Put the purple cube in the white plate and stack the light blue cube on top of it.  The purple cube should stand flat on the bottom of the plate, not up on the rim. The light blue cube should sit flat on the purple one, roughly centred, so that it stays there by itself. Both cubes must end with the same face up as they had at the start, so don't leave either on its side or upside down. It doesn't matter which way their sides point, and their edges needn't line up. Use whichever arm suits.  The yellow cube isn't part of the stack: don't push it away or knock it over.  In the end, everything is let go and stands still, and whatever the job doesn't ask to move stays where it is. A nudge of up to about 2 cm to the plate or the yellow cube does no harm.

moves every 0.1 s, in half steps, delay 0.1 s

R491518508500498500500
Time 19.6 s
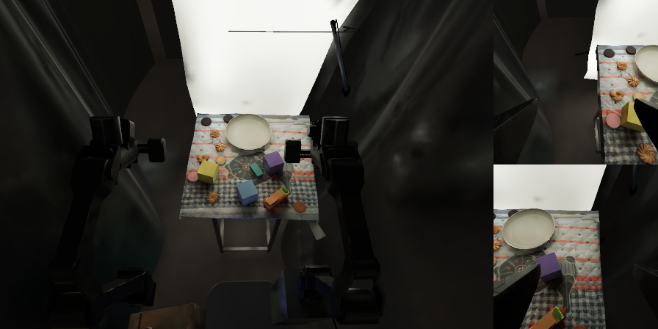C558 R550665373501564577600498500085 L423664370500563577600499501087

R483534515497494500500
R468568528494484500500
R455594540492476499500
R447612546490470498500
R447612546487466498500
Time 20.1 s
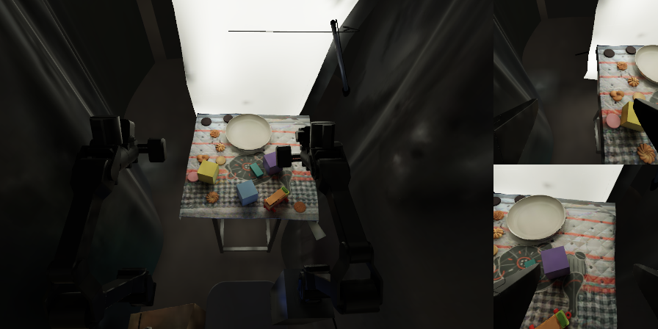C558 R543680379492568573599498512085 L423664370500563577600499501086

R449610545489466499500
R449610545489468499500
R456598538493478498500
R465584533496484498500
R480554523498494501500
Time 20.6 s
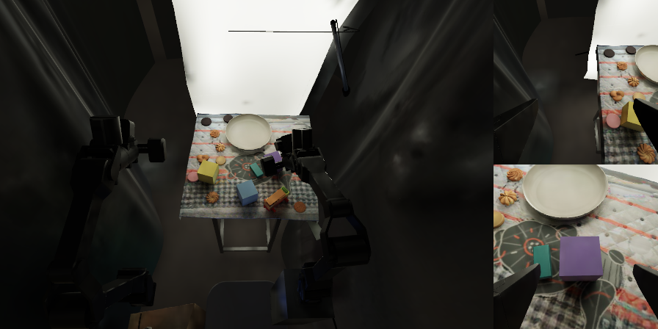C558 R530707390476574563593499537085 L423664370500563577600499501086

R489534515
R495514507
R498504501
hold
hold
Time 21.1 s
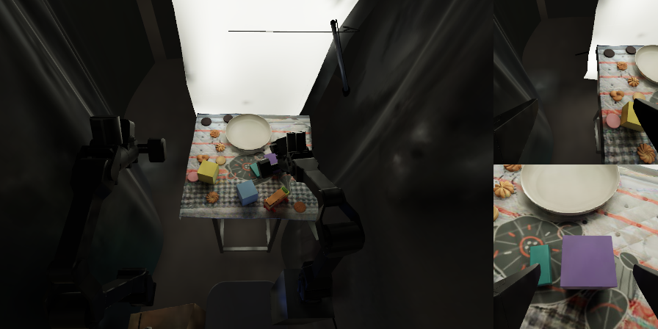C558 R528714392474574562592500539085 L423664370500563577600499501086

R497510508
R495522518
R494538524
R494546524
R496544517
R498538510
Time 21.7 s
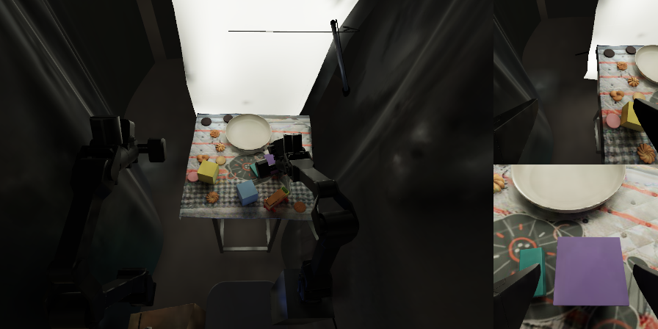C558 R527722396474574562592500539085 L423664370500563577600499501086

R498526504
R501516502
R500508500500500500460
R500504500500500500460
R500500500500500500460
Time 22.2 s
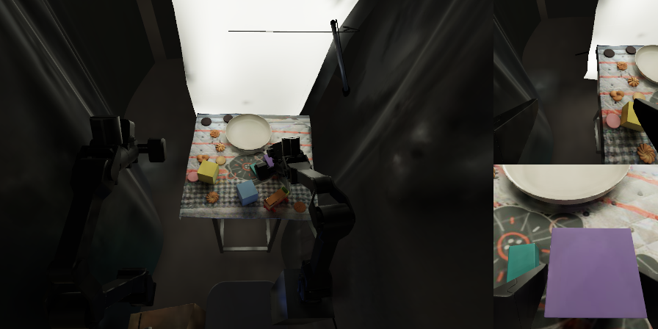C558 R527727397474574562592500538061 L423664370500563577600499501086

R500500500500500500460
R500500500500500500460
R500500500500500500460
R500476500500500500460
R500452500
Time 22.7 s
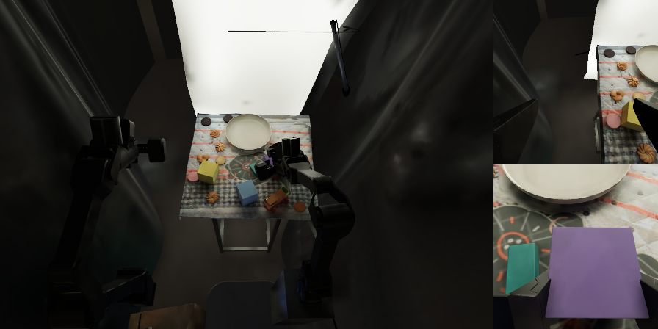C558 R527727397474574562592500538046 L423664370500563577600499501086

R490430516
R482424531
R457442572
R437464606502498499490
R424488623
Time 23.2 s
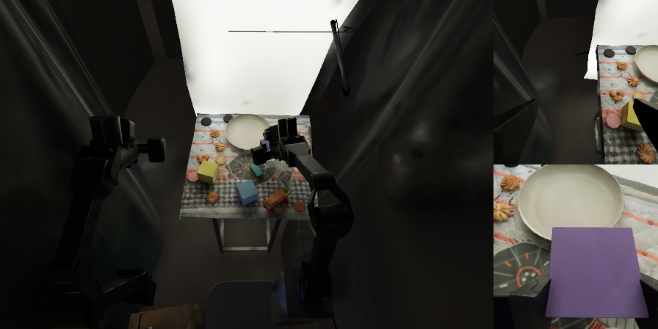C558 R521712407474574562592500539046 L423664370500563577600499501086

R425500624
R436514612500498500490
R444518597
R465522563
R478520535
